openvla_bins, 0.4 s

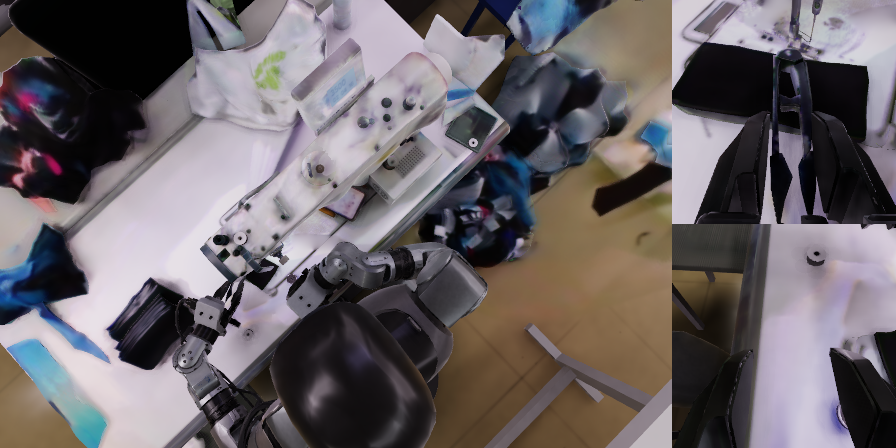R -82 173 715, -55 62 56, -72 -69 5, 41. L -224 137 744, 35 -75 56, 92 39 -5, 22. Camera 792, 0 -7 -100

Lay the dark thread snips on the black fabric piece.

128 128 128 128 128 128 131 120 114 127 127 127 115 49
